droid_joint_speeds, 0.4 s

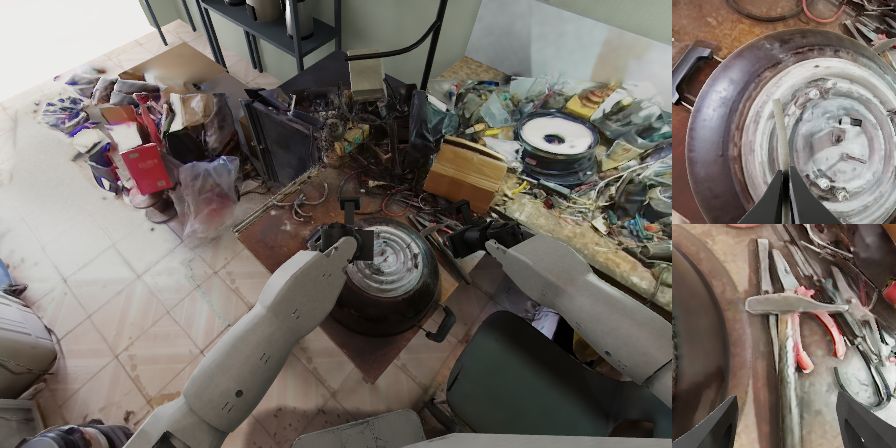R joints 1 -40 20 85 -37 -41 0, 548 -364 92, 52 11 -85, 23 -97 2, 59. L joints 19 19 -49 -97 78 50 -51, 528 -70 216, 41 -30 -86, -33 -93 17, 5. Torso joints -41. Base. Head -12 58. Camera 170 46 915, 52 -10 -85, -22 -98 -2

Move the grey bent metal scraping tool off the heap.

[-0.06, -0.02, 0.11, -0.07, -0.04, 0.01, 0.03, 0.33, 0.15, 0.09, -0.24, 0.04, 0.11, -0.16, -0.01, 1.00, 0.000, 0.000, 0.000, 0.000, 0.00, 0.00]
